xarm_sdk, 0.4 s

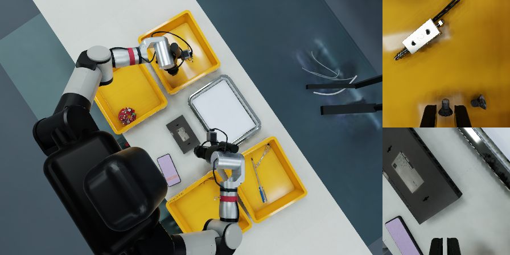R 287 -93 95, -26 30 -92, 66 -64 -39, 0. L 409 354 24, 10 3 -99, -22 -97 -5, 14. Camera 287 -6 1221, 2 3 -100, 83 -56 0
right.set_servo_cartesian([287.2, -93.0, 95.0, -156.8, -2.1, 45.1])
right.set_gripper_position(0)
left.set_servo_cartesian([409.2, 354.5, 24.4, -176.9, -5.4, -13.1])
left.set_gripper_position(188)

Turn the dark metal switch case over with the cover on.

right.set_servo_cartesian([287.2, -92.9, 95.0, -156.8, -2.1, 45.1])
left.set_servo_cartesian([410.7, 353.3, 22.6, -176.9, -5.2, -12.8])
left.set_gripper_position(381)
